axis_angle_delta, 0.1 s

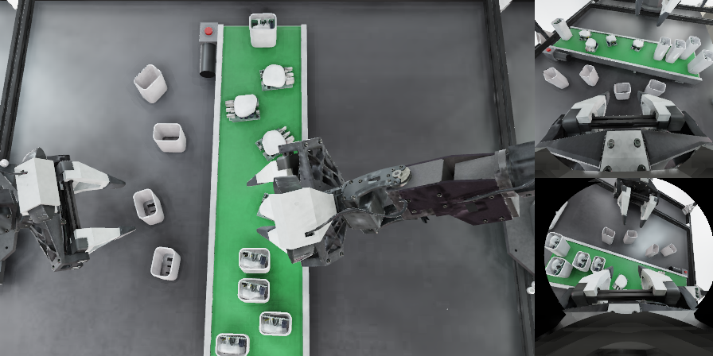R 1 -2 138, 8 75 -65, 92 19 34, 56. L 15 199 77, 22 -78 -59, -96 -29 2, 63. Camera -155 -24 817, 28 2 -96, 0 -100 -2

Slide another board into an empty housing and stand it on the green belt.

right position: 1.0 0.2 -1.0; rotation: -0.58 0.11 -0.81 23.5; gripper: 5.8
left position: 0.1 -0.1 0.2; rotation: -0.61 0.18 0.78 0.6; gripper: 6.3
